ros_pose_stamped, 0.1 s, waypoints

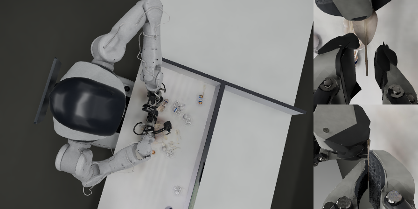R 249 70 115, -5 92 -38, 20 -37 -91, 0. L 249 112 108, 19 -44 -88, -97 7 -24, 15. Camera 298 -16 1462, -3 9 -100, 96 27 0
right_pose: {position: {x: 0.2494, y: 0.0698, z: 0.1150}, orientation: {x: -0.826, y: -0.096, z: -0.034, w: 0.554}}
right_gripper: {position: 0.0002}
left_pose: {position: {x: 0.2486, y: 0.1122, z: 0.1081}, orientation: {x: 0.641, y: -0.728, z: 0.233, w: 0.076}}
left_gripper: {position: 0.0150}

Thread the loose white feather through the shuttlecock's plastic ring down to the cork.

right_pose: {position: {x: 0.2512, y: 0.0460, z: 0.1245}, orientation: {x: -0.828, y: -0.098, z: -0.036, w: 0.551}}
right_gripper: {position: 0.0000}
left_pose: {position: {x: 0.2521, y: 0.1356, z: 0.1183}, orientation: {x: 0.638, y: -0.731, z: 0.229, w: 0.075}}
left_gripper: {position: 0.0162}
